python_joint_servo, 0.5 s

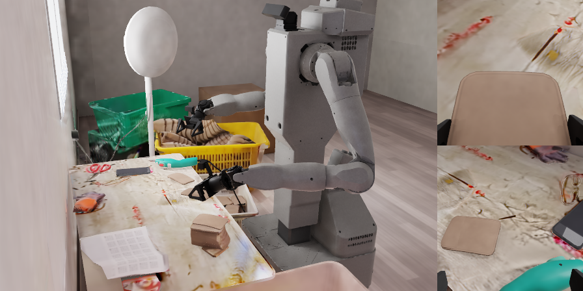R joints 36 -36 -27 108 -24 -11 50, 409 -432 181, 70 58 -42, 64 -77 1, 89. L joints -4 34 -20 -106 15 26 28, 525 118 121, 56 -66 -51, -77 -64 -2, 82. Camera 1016 1697 919, -33 -88 -34, -94 35 0
right.servo_j([0.620, -0.626, -0.469, 1.891, -0.425, -0.193, 0.873])
right.gripper.move(0.089)
left.servo_j([-0.064, 0.596, -0.354, -1.846, 0.262, 0.450, 0.486])
left.gripper.move(0.082)

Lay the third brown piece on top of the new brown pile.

left.servo_j([-0.004, 0.499, -0.473, -1.837, 0.195, 0.489, 0.439])
left.gripper.move(0.071)
